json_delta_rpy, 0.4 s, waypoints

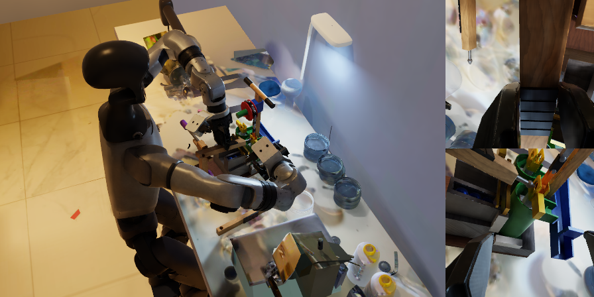R 314 -95 159, 3 90 -44, 88 18 43, 59. L 225 -23 150, 5 -32 -94, -29 90 -32, 22. Camera -43 -771 1028, 22 63 -75, 94 -33 0

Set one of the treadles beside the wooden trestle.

{"right": {"position": {"x": 0.0, "y": -0.3, "z": 0.0}, "rotation": {"roll": -0.7, "pitch": -0.1, "yaw": -0.3}, "grip": 0.74}, "left": {"position": {"x": 8.6, "y": 1.9, "z": -0.9}, "rotation": {"roll": 0.1, "pitch": -0.3, "yaw": 0.2}, "grip": 0.00}}
